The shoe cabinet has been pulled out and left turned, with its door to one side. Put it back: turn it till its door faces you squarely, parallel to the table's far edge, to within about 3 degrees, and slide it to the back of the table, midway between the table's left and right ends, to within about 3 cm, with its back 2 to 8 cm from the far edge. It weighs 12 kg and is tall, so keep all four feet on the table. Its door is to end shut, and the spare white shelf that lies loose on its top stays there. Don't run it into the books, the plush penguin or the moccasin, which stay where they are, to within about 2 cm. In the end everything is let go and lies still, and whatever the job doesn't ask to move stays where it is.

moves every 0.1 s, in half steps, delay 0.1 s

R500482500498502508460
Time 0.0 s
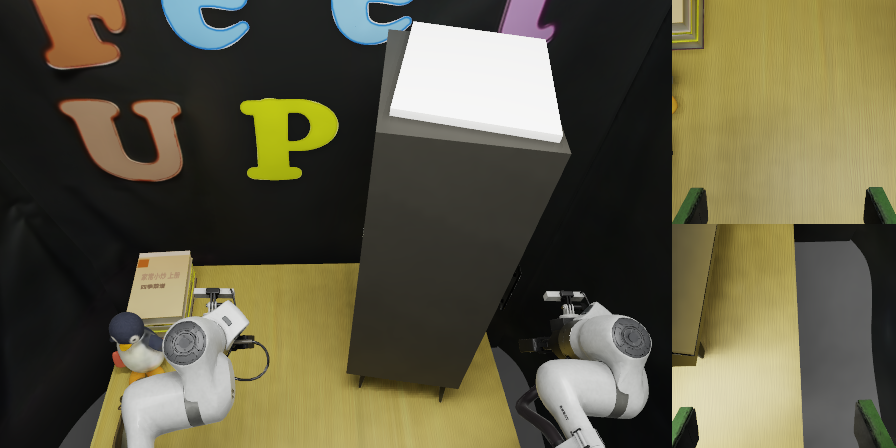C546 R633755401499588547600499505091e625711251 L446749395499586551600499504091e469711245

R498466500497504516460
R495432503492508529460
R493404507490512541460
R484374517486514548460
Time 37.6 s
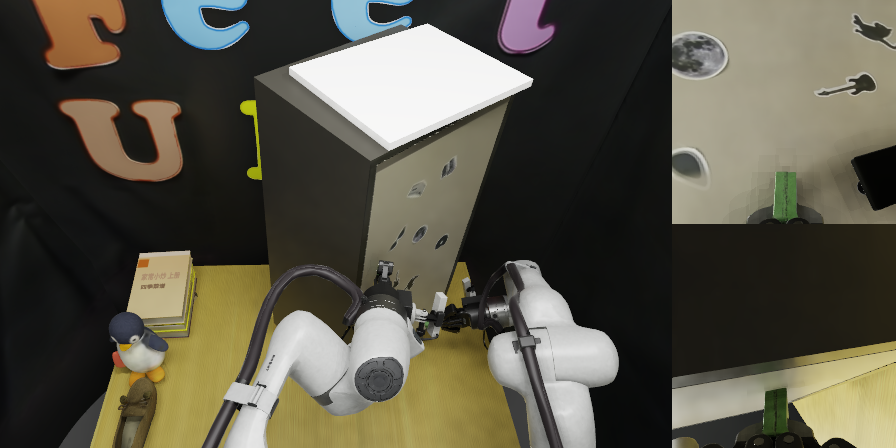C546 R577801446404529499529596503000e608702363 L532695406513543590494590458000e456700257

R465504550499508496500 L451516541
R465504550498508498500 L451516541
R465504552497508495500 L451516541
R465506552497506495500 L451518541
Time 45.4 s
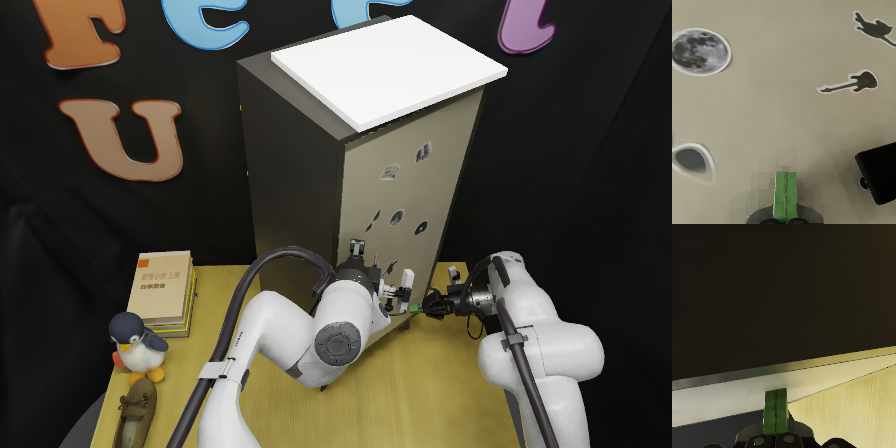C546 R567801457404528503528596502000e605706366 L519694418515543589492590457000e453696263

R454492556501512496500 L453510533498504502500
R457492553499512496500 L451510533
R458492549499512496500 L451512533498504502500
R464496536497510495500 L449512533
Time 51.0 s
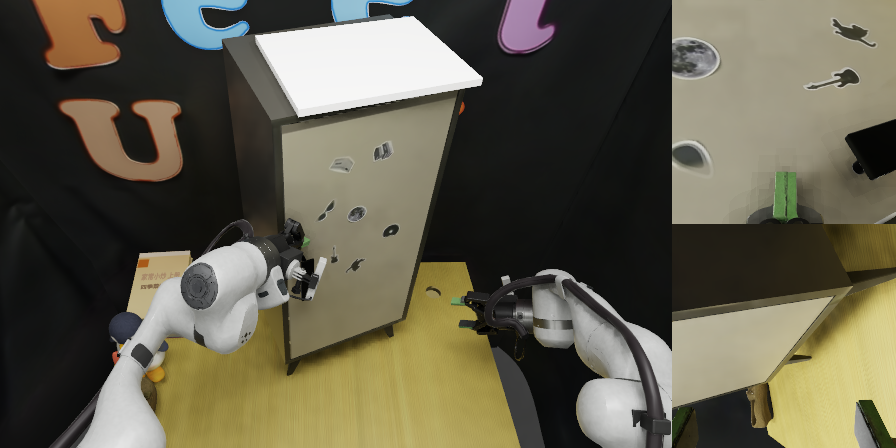C546 R592784444416542533539591485091e632685327 L491693425543550575473586457000e421702275

L456510548
L458510547502504500500
L460510547
L462510546502506500500
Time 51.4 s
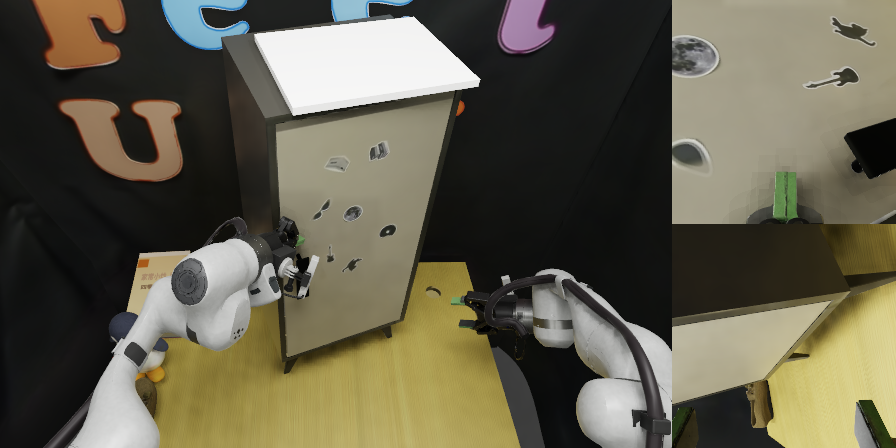C546 R592784444416542533540591485091e632685327 L488694426544550574473586458000e420703276

L474510540500506500500
L483508533500506498500
L489508526500506498500
L491508527
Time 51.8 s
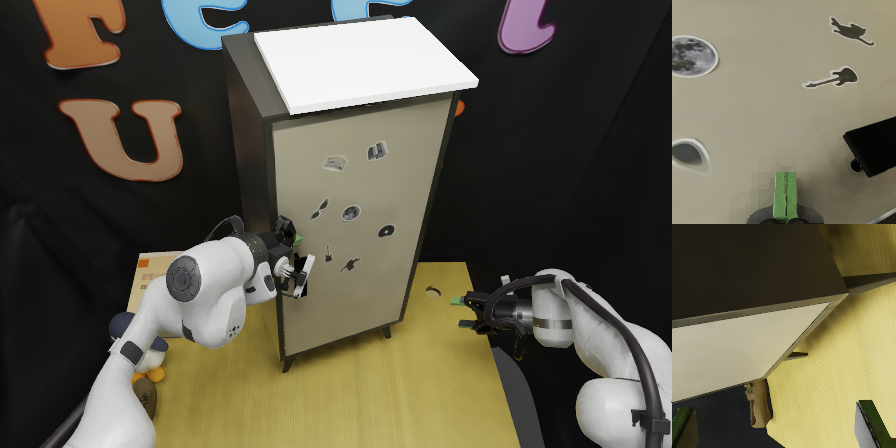C546 R592784444416542533540591485091e632685327 L487694427545551573472586458000e419703276

L496508522500506498500
L498508518500508498500
L504508513500508498500
L506508511501510496500
L506508511501510496500
L506508511501510496500
L506508511501508496500
L506508511501508496500
L506508511501508496500
L506508511501508496500
L506508511501508496500
L506508511501508496500
L506508511501508496500
L506508511501508496500
L506508511501508496500
L506508511501508496500
L506508511501508496500
L491504516500508498500
L475502524500508498500
L469502531500506498500
L464504538502502498500
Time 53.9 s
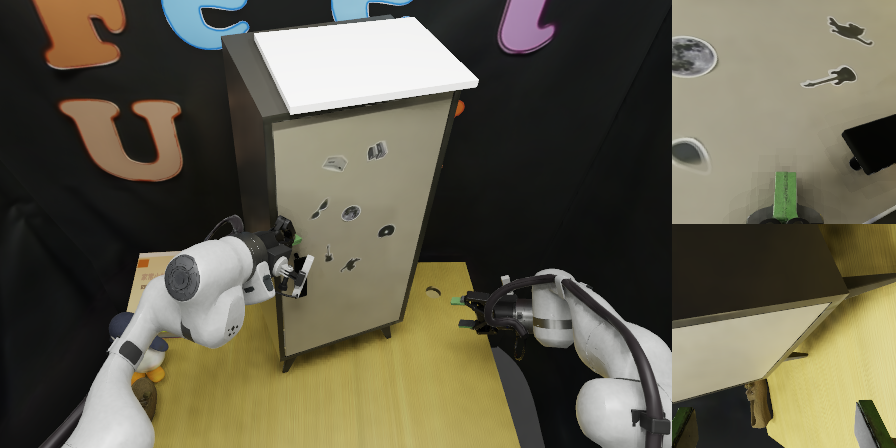C546 R592784444416542533540591485091e632685327 L486694426546551573471586458000e418704276

L463504542
L458504545
L458504545
L458504545
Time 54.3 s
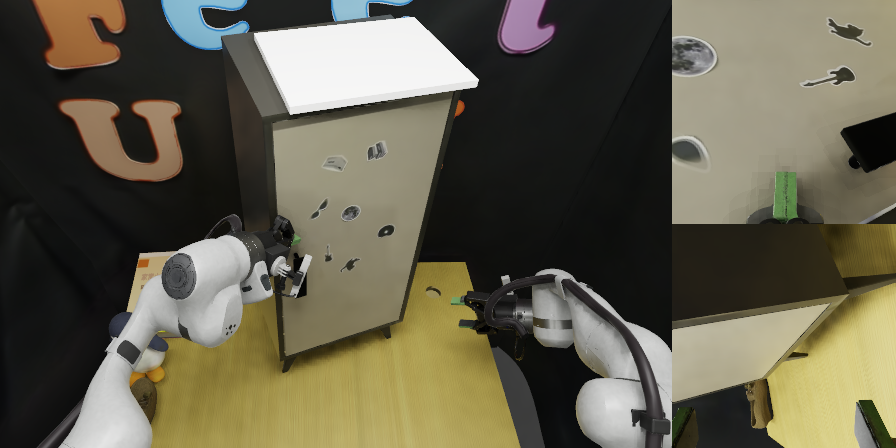C546 R592784444416542533540591485091e632685327 L486693427546551572471586458000e418704277

L458504545
L460504547504502501500
L460504547
L460504547
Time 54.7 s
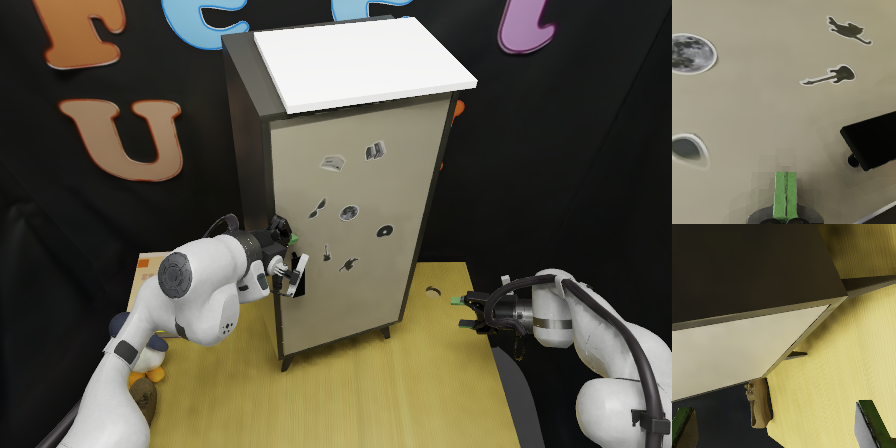C546 R592784444416542533540591485091e632685327 L484693427547551572471586458000e417704277

L460504549504504501500
L460504549
L462504549
L462504549502504498500
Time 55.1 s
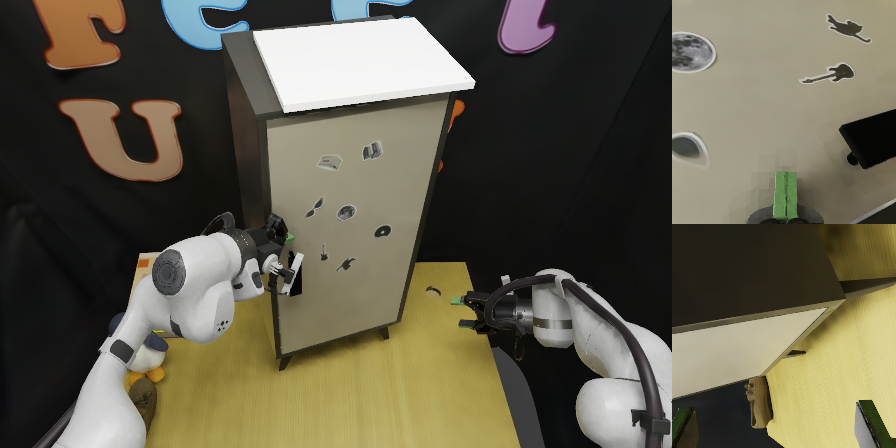C546 R592784444416542533540591485091e632685327 L482693428547551572470586458000e416705278

L465504550
L467504551504506499500
L467506551504506499500
L467506551504506499500
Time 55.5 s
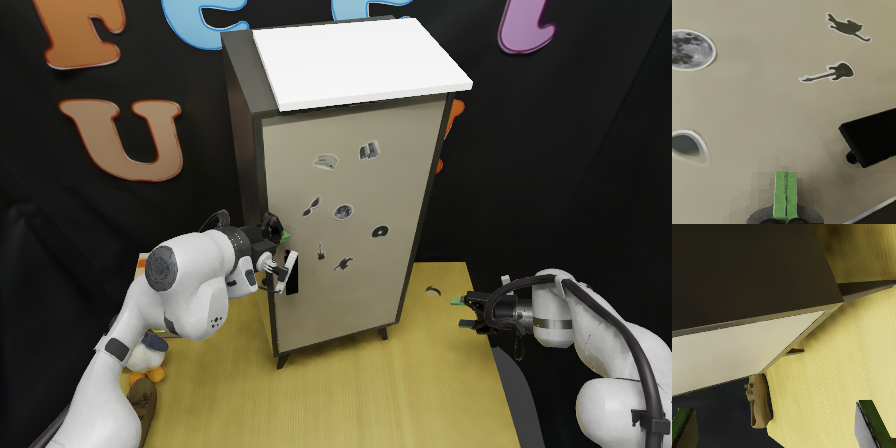C546 R592784444416542533540591485091e632685327 L480693429549551571470586459000e415705279

L469506551504504499500
L469506551504504501500
L469506551504504501500
L471506551504506501500
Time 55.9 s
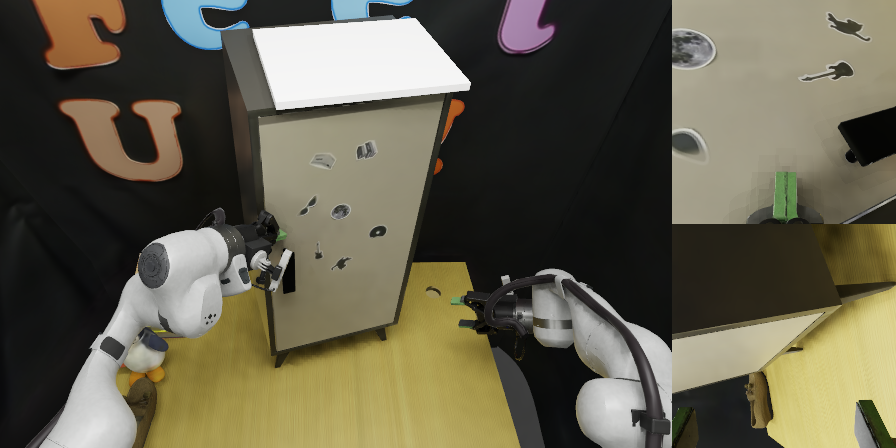C546 R592784444416542533540591485091e632685327 L478693429550551570469586459000e413706280

L471504551504506499500
L473506552504506499500
L473506554504504499500
L473506554504504499500
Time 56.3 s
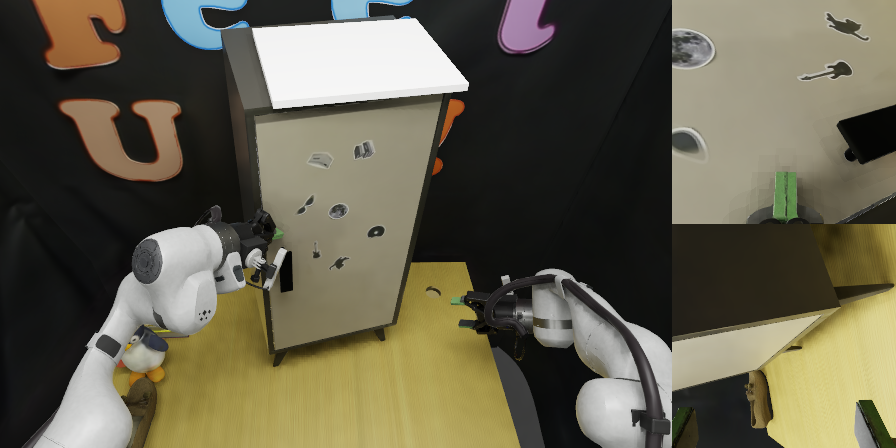C546 R592784444416542533540591485091e632685327 L476693430552551569468586460000e412707281

L473506554504504499500
L475504554504504499500
L475504556504506499500
L475504556504506499500
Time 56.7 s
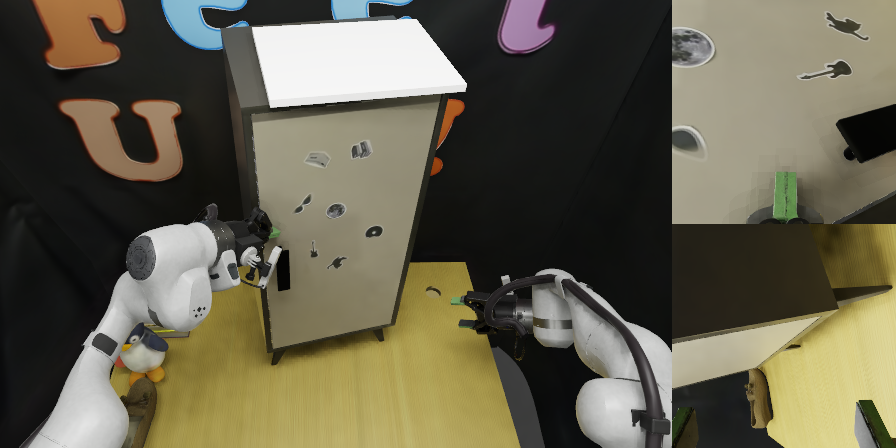C546 R592784444416542533540591485091e632685327 L474693431553552567467586460000e411707282

L476506556506506499500
L476506556506504499500
L479506555506504499500
L481504555504504499500
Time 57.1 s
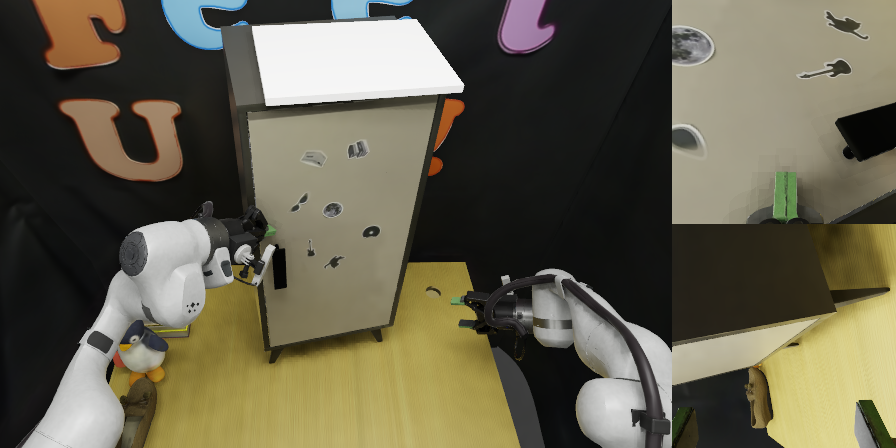C546 R592784444416542533540591485091e632685327 L472693432554551567467586461000e410708283

L483504556504506499500
L483504556504506499500
L482504558506506499500
L482504558506506499500
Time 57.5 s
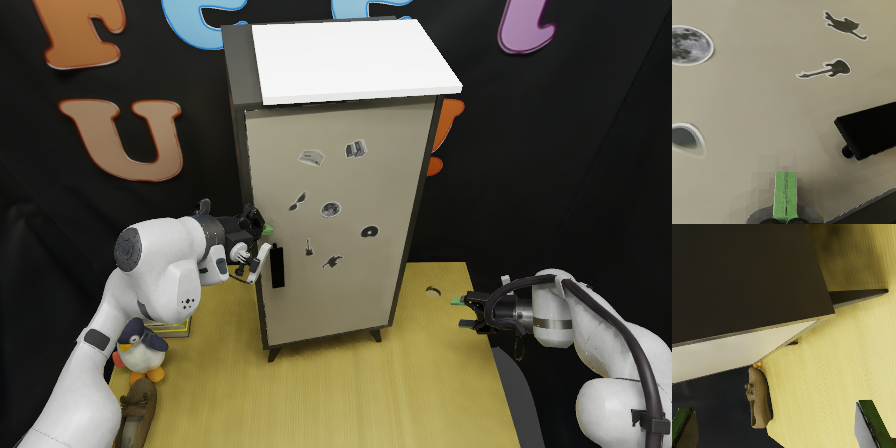C546 R592784444416542533540591485091e632685327 L470693433555552565466586461000e409708285

L482504558506506499500
L484504558506504499500
L484504558506504499500
L484504560506504499500
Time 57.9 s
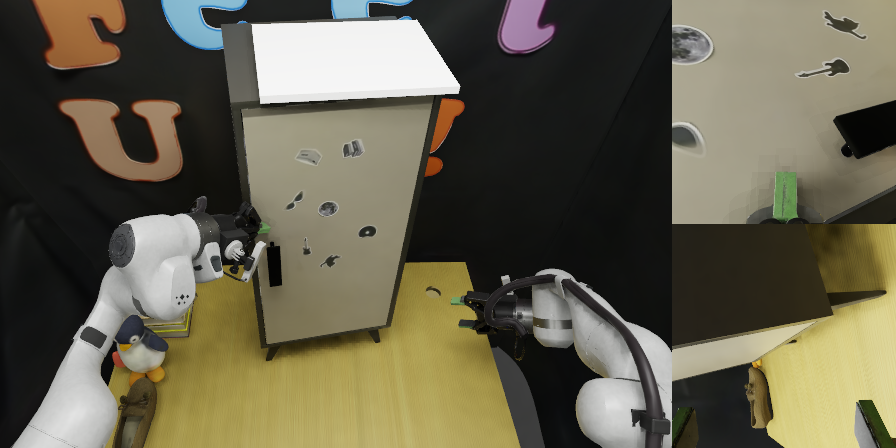C546 R592784444416542533540591485091e632685327 L469693434556552564465586461000e408708286

L484504560506506499500
L484504560506506499500
L486504560506506499500
L486504560506504499500
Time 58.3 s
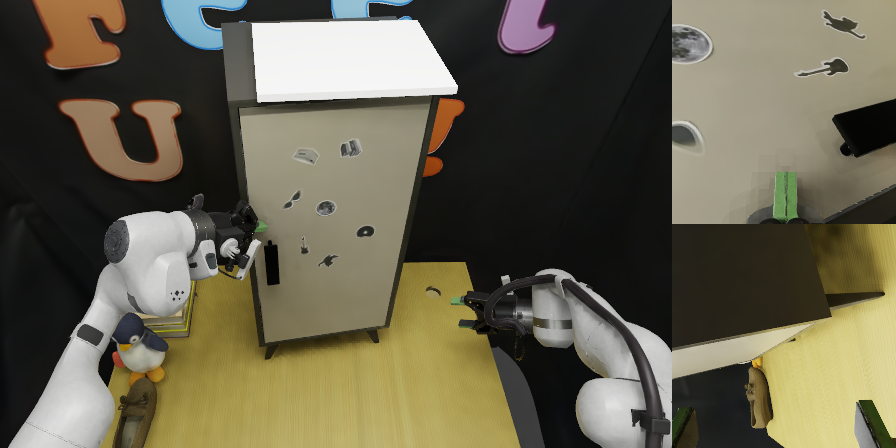C546 R592784444416542533540591485091e632685327 L467693435558552563464585462000e407709288

L488504561506504499500
L488504561506504499500
L490504561508506500500
L489504563508506500500
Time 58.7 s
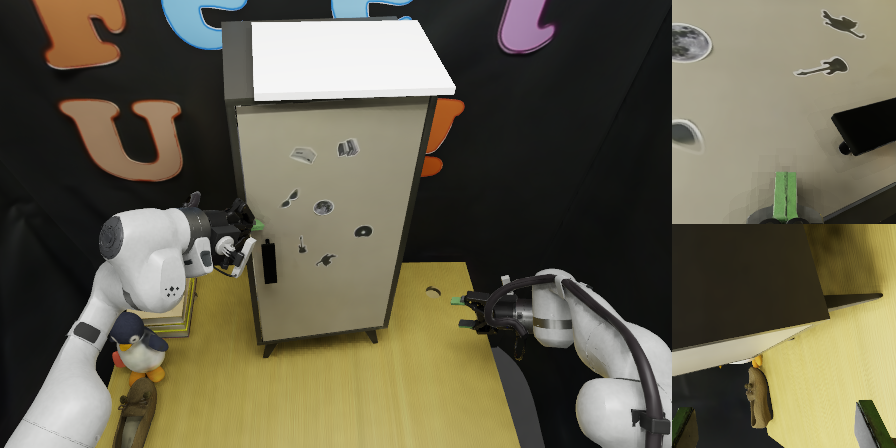C546 R592784444416542533540591485091e632685327 L466694436559552562464585462000e406709289

L489504563508506500500
L491504564506504499500
L494504562506504499500
L494504562506504499500
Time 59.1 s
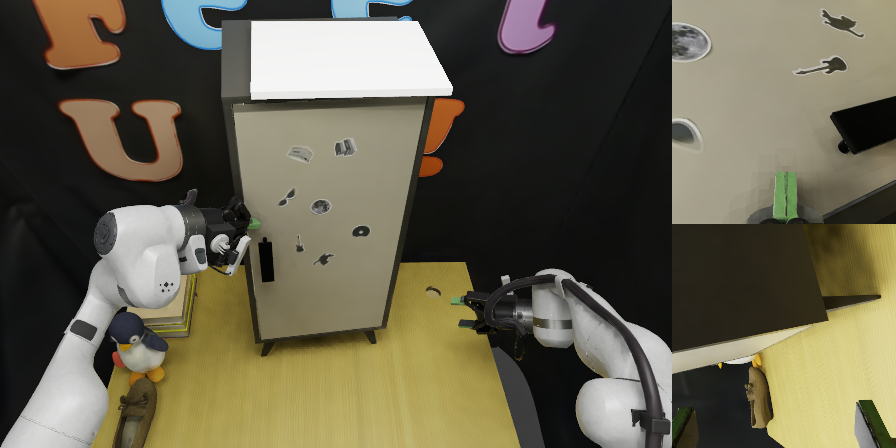C546 R592784444416542533540591485091e632685327 L464694437560552561463585463000e405709291

L493504564508504500500
L493504566508506500500
L491504566509506498500
L493504566509504498500
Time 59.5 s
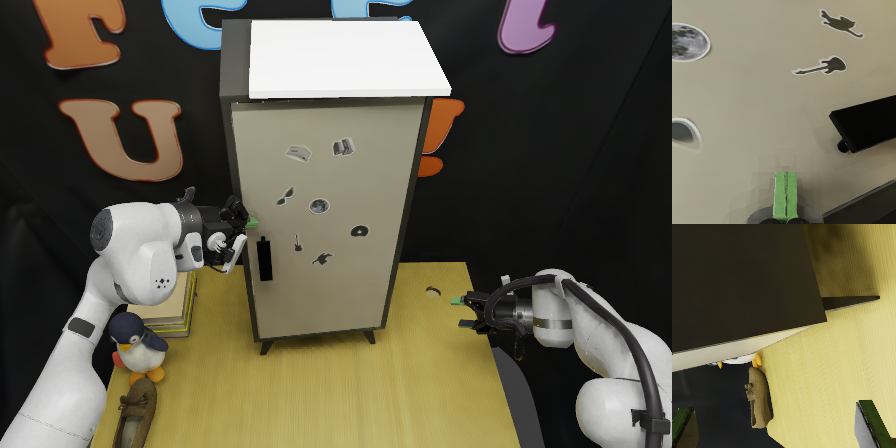C546 R592784444416542533540591485091e632685327 L462694439561552560462585464000e405710292

L495504566509504498500
L497504565508506500500
L499504565506506499500
L499504565506506499500
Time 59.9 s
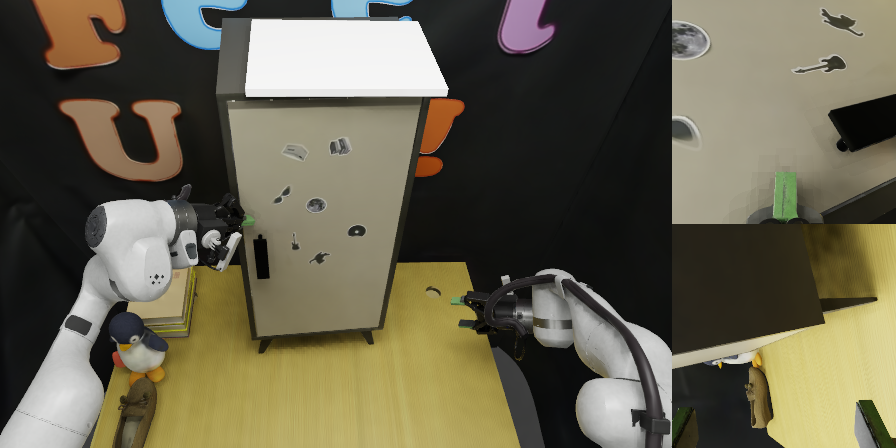C546 R592784444416542533540591485091e632685327 L460694440562552558462585465000e404710294

L501502566508506500500
L499502567508504500500
L499504567509504498500
L498504569509504498500
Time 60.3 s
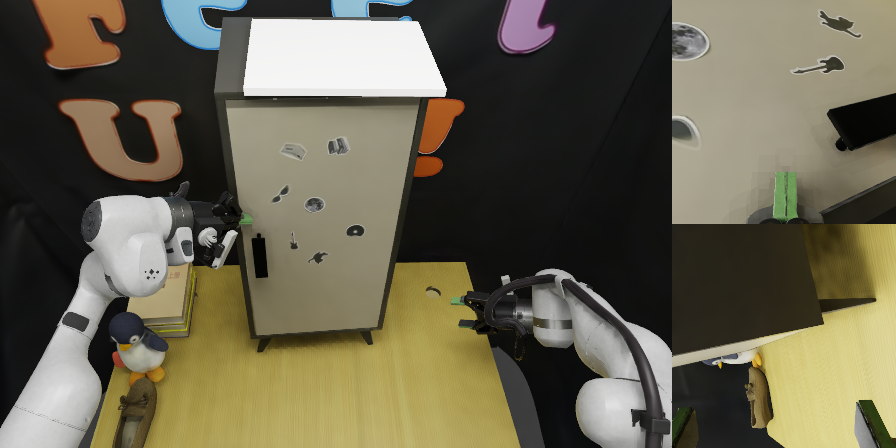C546 R592784444416542533540591485091e632685327 L459694441564552557461585465000e403711296

L500504569509504498500
L500502569508504500500
L500502569508504500500
L502502570508504500500
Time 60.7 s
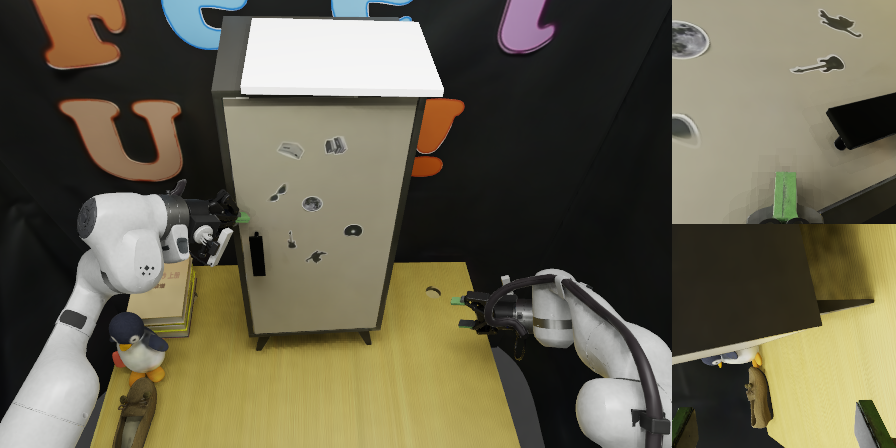C546 R592784444416542533539591485091e632685327 L457694442565552555461585466000e403711298

L502502570510504500500
L502502572510504500500
L504502572511504498500
L506502571509504498500
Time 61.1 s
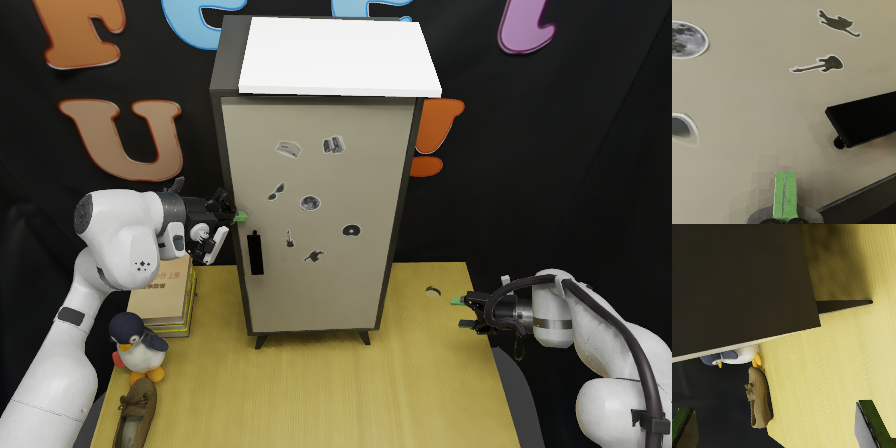C546 R592784444416542533539591485091e632685327 L456694443566552554460585466000e402711299

L512502562509504498500
L518502553509506498500
L523500547509506498500
L527500540507506497500
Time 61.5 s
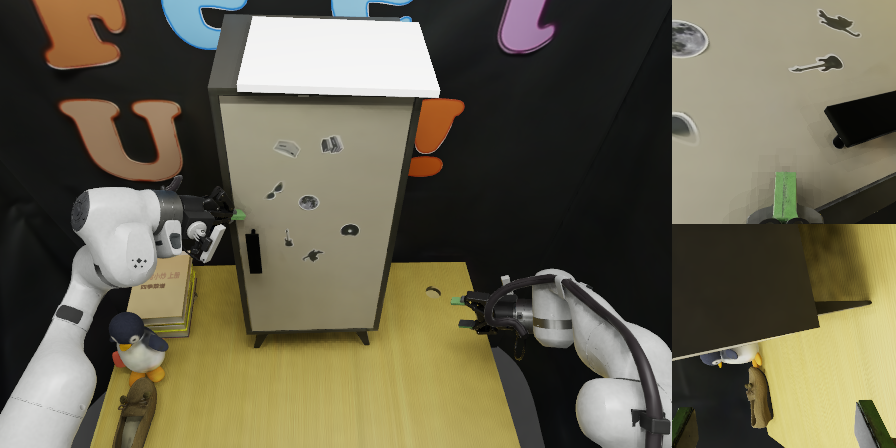C546 R592784444416542533539591485091e632685327 L455694444566552554460585467000e402711300

L529500536507508497500
L533500531505508497500
L533500531505508497500
L533500531507508497500
L533500531507508497500
L533500531507508497500
L533500531507508497500
L533500531507508497500
L533500531507508497500
L533500531507508497500
L533500531507508497500
L533500531507508497500
L533500531505508497500
L533500531507508497500
L533500531505508497500
L500500500500500500500
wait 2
L522502500
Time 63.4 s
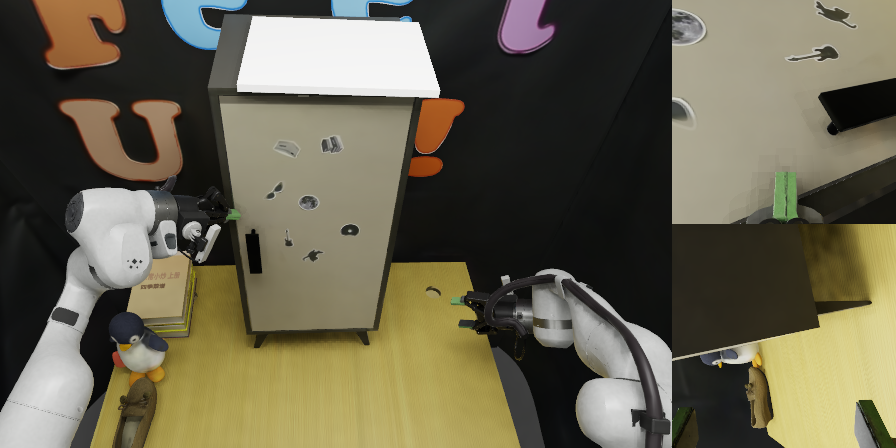C546 R592784444416542533539591485091e632685327 L450693443564552556461585465000e402711299

L538504504500508500500
L542504504500508500500
L536502503500508498500
L522500502501506496500
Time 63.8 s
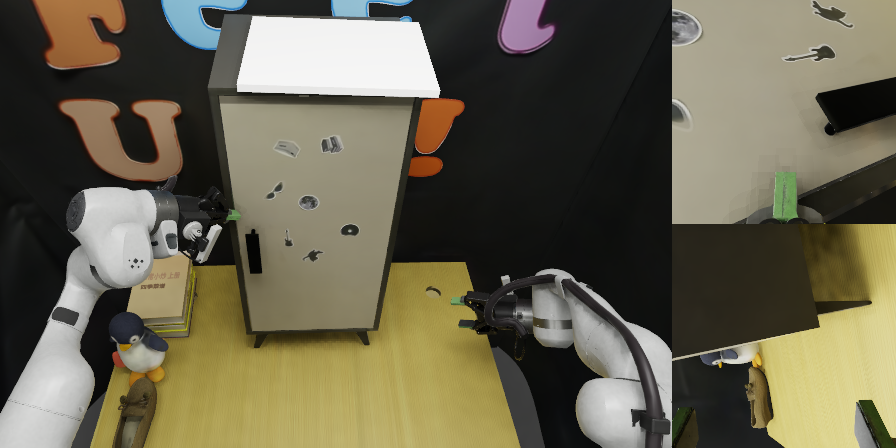C546 R592784444416542533539591485091e632685327 L454694444564554554459584466000e403710299

L508498500
hold
hold
L498498500
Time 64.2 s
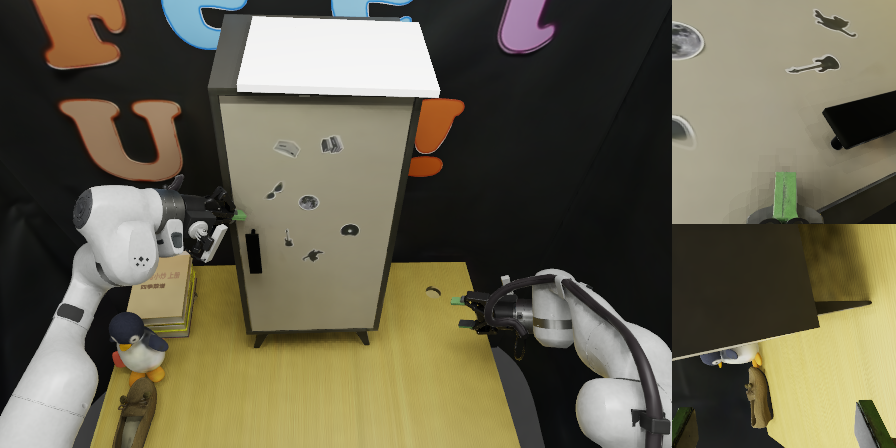C546 R592784444416542533539591485091e632685327 L455694444566554553459584466000e403710300

L498496500
hold
hold
hold
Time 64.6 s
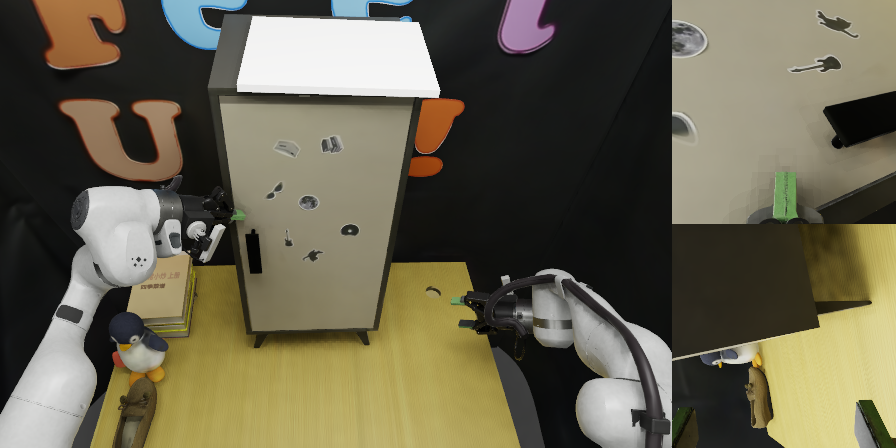C546 R592784444416542533539591485091e632685327 L455694444566552553460585466000e402711300

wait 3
L499502484
L496502469
L485498440
L476496416
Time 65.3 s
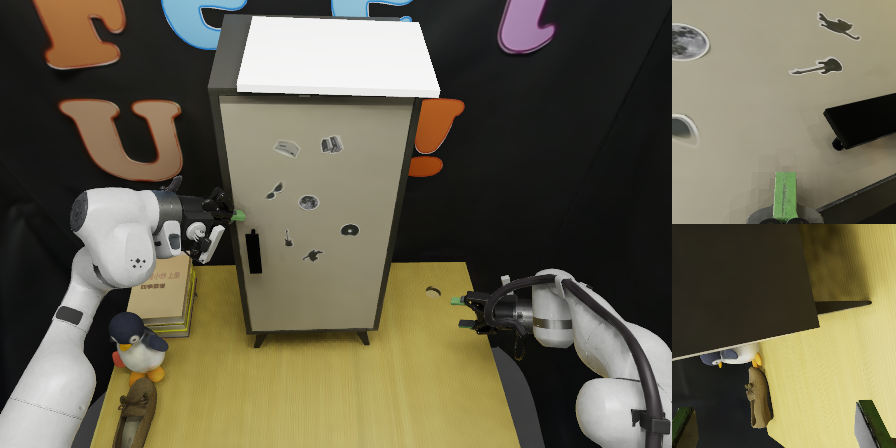C546 R592784444416542533539591485091e632685327 L455693442567551553460586467000e402712298

L475498420
L470502414497498504540
L471504419495500503540
L474504424495500503540
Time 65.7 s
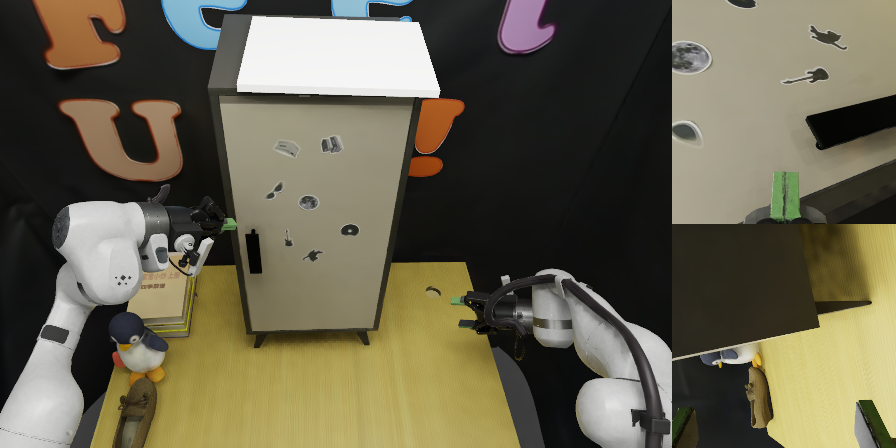C546 R592784444416542533539591485091e632685327 L451692432567550555460586469012e401715290

L478504435495500503540
L480506445495500503540
L485506452493498503540
L486508458493498503540
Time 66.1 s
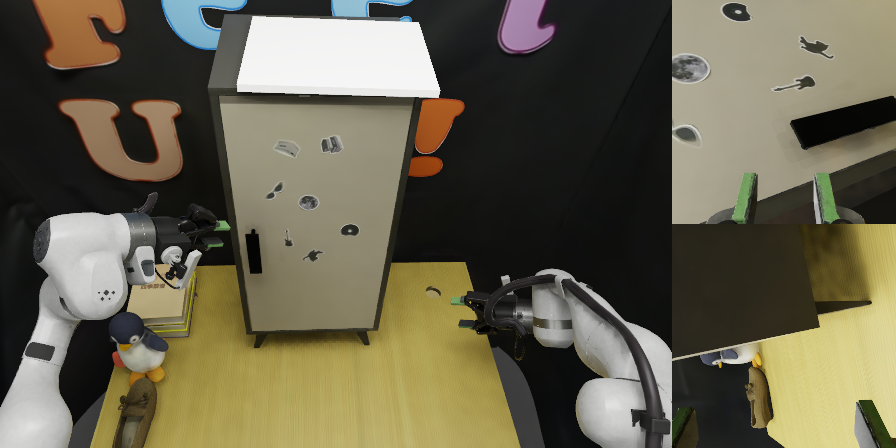C546 R592784444416542533539591485091e632685327 L447691425567550555461587469047e400718285

L487508463493498503540
L489508465493498503536
L488508467493498503527
L488508467493498503518
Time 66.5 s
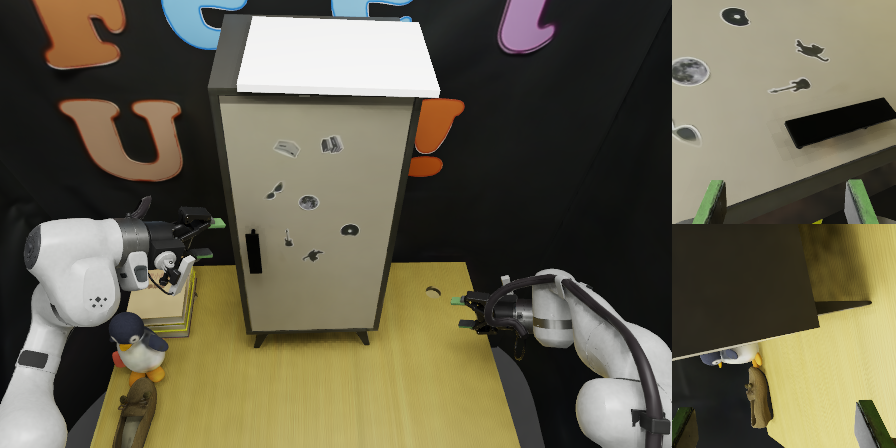C546 R592784444416542533539591485091e632685327 L445690422568549555461587470086e400720283

L490508467493498505509
L493508472493498505500
L495508476493498505500
L496510481493498505500
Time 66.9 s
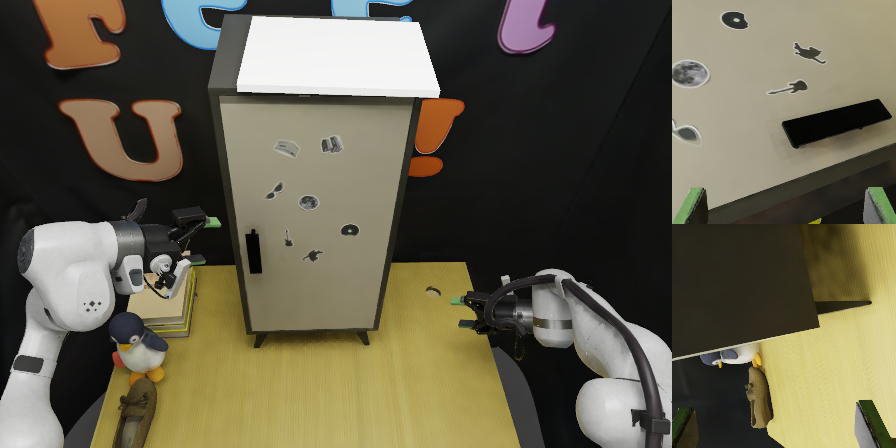C546 R592784444416542533539591485091e632685327 L445690420568550555461587470091e399721282

L497510483493498503500
L497510485493498503500
L497510485493498503500
L496508487493496503500
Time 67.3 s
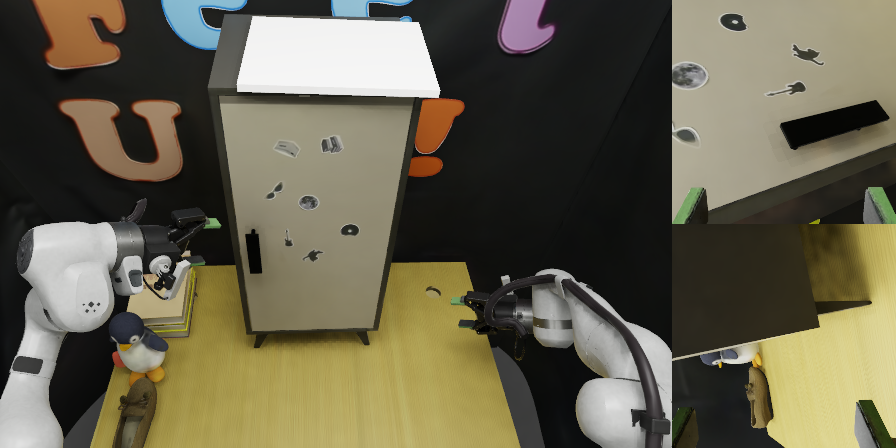C546 R592784444416542533539591485091e632685327 L445691419568550554460586469091e400721281

L498506491495496503500
L499504496
hold
L499502504
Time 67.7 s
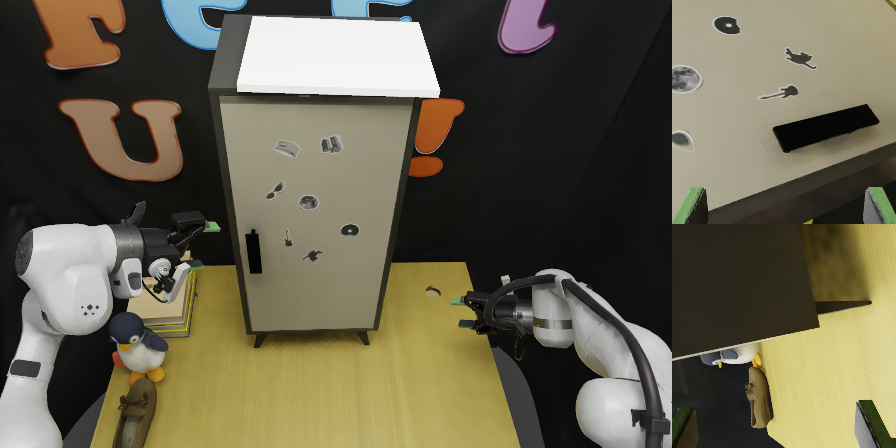C546 R592784444416542533539591485091e632685327 L445691417567552554460586467091e400720280

L497502505
L497502505
L497500504
L499500504
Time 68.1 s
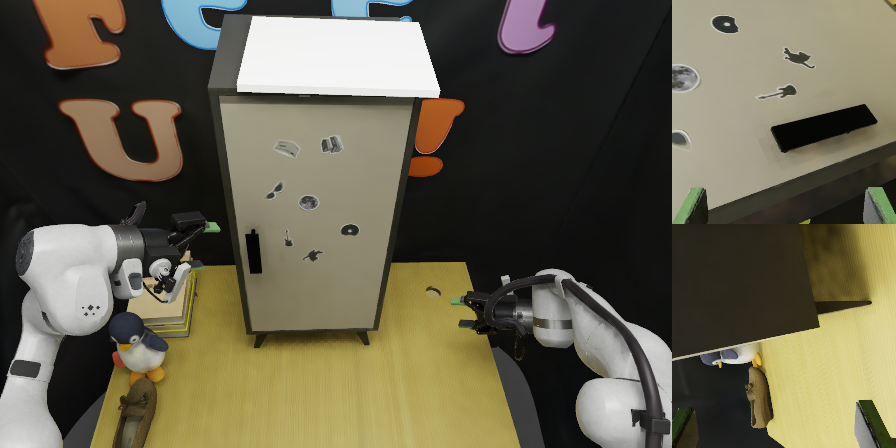C546 R592784444416542533539591485091e632685327 L444691417566552554460585467091e400720280

hold
hold
hold
hold
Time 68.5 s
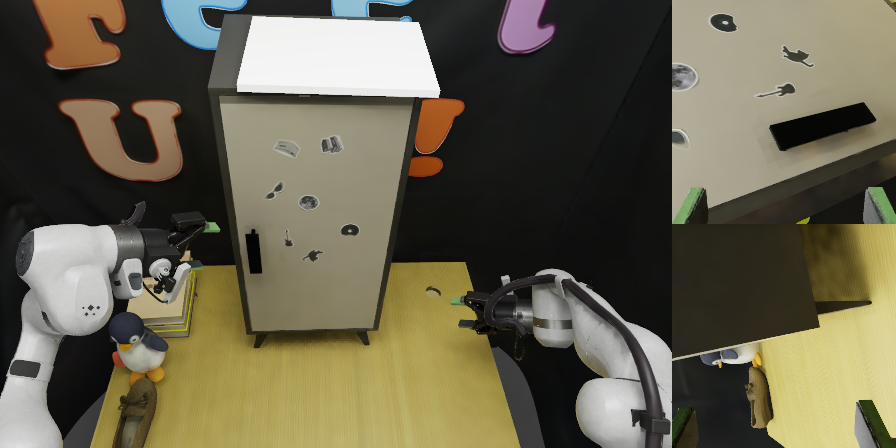C546 R592784444416542533539591485091e632685327 L444692417566552554460585467091e400720280

hold
hold
hold
hold
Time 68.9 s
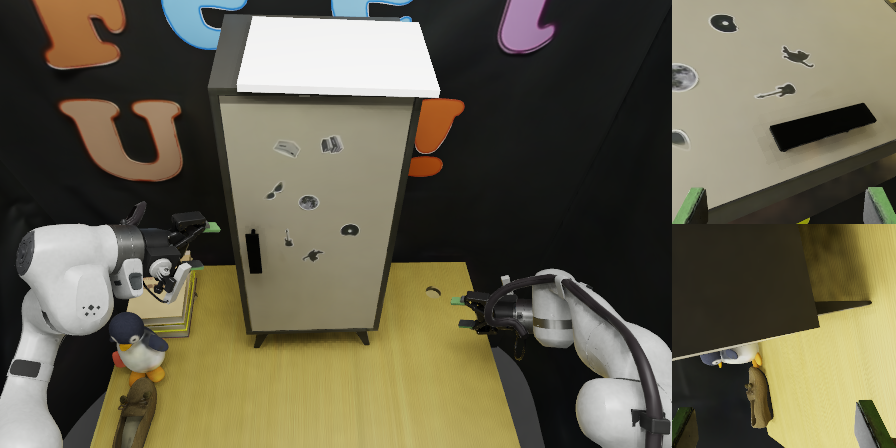C546 R592784444416542533539591485091e632685327 L444692418566552554459585467091e400720280

hold
hold
hold
hold
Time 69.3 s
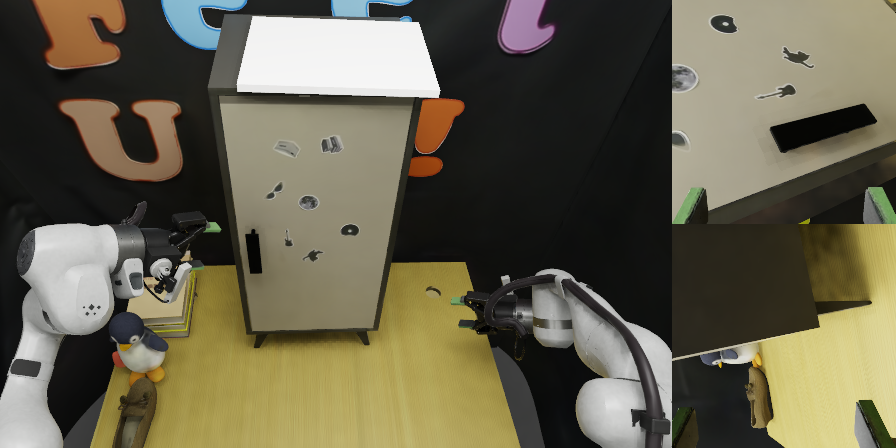C546 R592784444416542533539591485091e632685327 L445692418566552554459585467091e400720280

hold
hold
hold
hold
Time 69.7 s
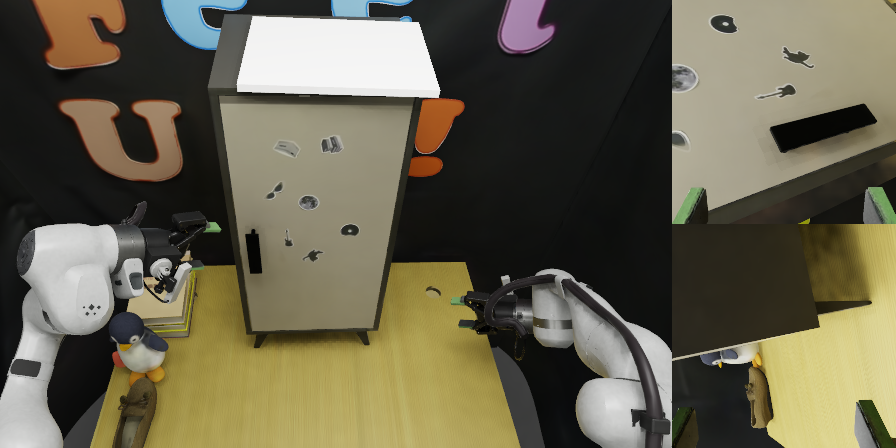C546 R592784444416542533539591485091e632685327 L445692418566552554459585467091e400720280

done
